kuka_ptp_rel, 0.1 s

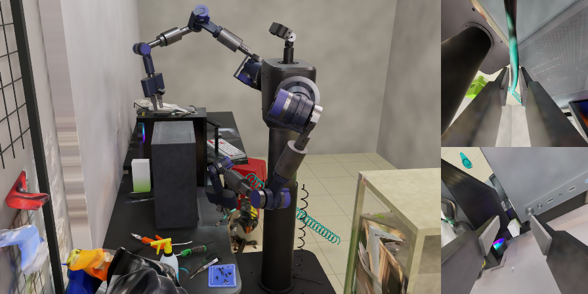R joints 37 62 -58 -66 143 81 -122, 532 -384 535, -17 0 -99, 49 87 -8, 44. L joints 68 102 -36 -70 -34 76 -121, 203 -55 65, -26 -35 -90, 80 -60 0, 13. Camera 431 1775 1091, -10 -93 -34, -99 11 0

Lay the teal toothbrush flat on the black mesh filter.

R: GRIP(45.2)
L: PTP_REL {A1 0.01, A2 0.07, A3 0.01, A4 0.01, A5 0.08, A6 -0.07, A7 -0.10}
L: GRIP(0.0)
